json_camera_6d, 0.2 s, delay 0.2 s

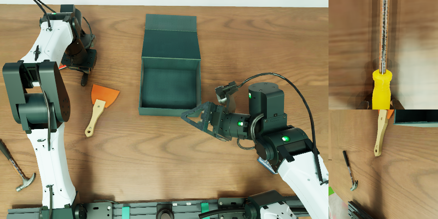R 79 28 623, -84 -6 54, 51 27 82, 97. L -272 -140 851, -2 34 94, 99 12 -2, 15. Camera 785, 4 -32 -95
{"right": {"position": [0.079, 0.028, 0.623], "rotation": [0.193, -0.962, 0.195, 0.505, 0.268, 0.820], "gripper": 0.097}, "left": {"position": [-0.272, -0.140, 0.851], "rotation": [0.121, -0.934, 0.336, 0.992, 0.122, -0.018], "gripper": 0.015}}

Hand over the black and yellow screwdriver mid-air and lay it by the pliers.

{"right": {"position": [0.079, 0.028, 0.623], "rotation": [0.193, -0.962, 0.196, 0.505, 0.268, 0.820], "gripper": 0.099}, "left": {"position": [-0.275, -0.135, 0.853], "rotation": [0.121, -0.929, 0.349, 0.992, 0.126, -0.009], "gripper": 0.040}}
